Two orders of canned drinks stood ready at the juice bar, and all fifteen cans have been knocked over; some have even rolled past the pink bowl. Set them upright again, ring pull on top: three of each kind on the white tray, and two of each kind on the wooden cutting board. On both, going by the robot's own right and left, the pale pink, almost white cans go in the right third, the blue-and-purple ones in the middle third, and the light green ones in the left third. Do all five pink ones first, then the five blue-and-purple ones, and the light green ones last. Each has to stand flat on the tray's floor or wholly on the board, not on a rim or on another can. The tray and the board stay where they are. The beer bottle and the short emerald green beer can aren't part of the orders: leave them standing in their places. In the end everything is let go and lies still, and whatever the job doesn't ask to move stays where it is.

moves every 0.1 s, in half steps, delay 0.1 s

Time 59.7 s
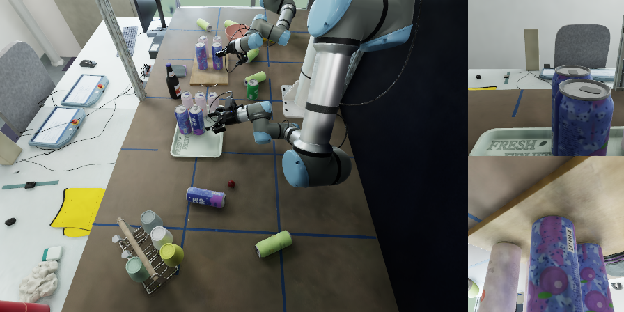C555 R477713598435553554437500423088 L463722454407537506506500600088

R532432475 L511498324493508406500
R522448482 L511498328492508396500
R517460486 L512498334489508393500
R511476493 L514496338489508389500
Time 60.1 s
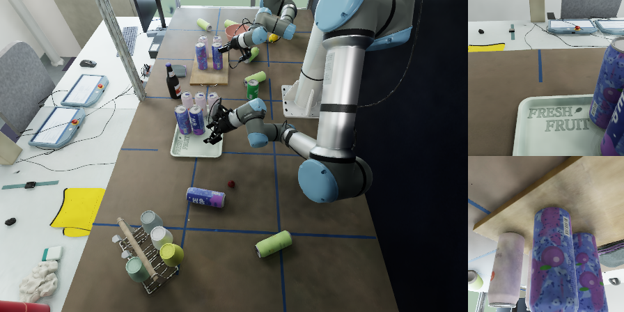C555 R481704594435553554437500423088 L463722433427568506509501600088

R508486495 L515494342489508387500
R504494498 L515490344489508385500
L513488346489506385500
L511486344489506387500
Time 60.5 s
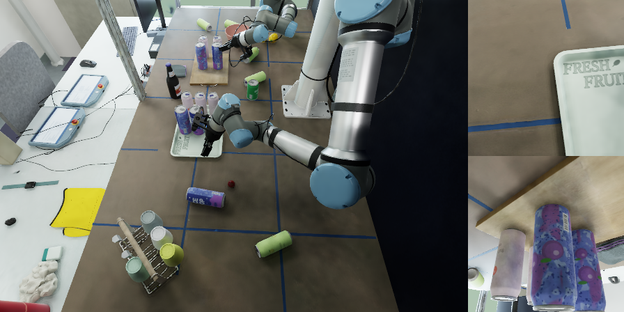C555 R482702593435553554437500423088 L464722413466594502514503599088

L509484344489506389500
L506482341489504393500
L504480335490504396500
L502482333491502408500
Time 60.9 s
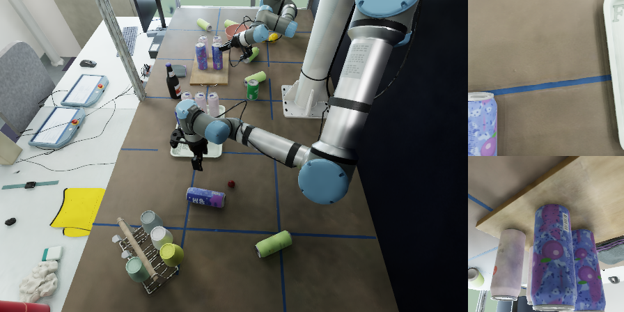C555 R482702593435553554437500423088 L465722393512599495518503598088

L502484331490502421500
L504500353494502440500
L506518375496500458500
L508530413497500474500
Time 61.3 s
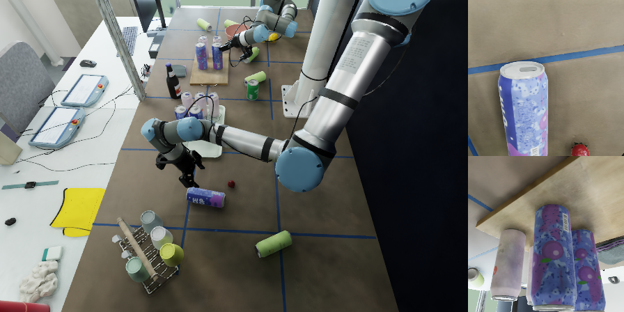C555 R482702593435553554437500423088 L465721373545589490520501598088

L507538445499500486500
L505532469499500492500
L503522486
L501514494
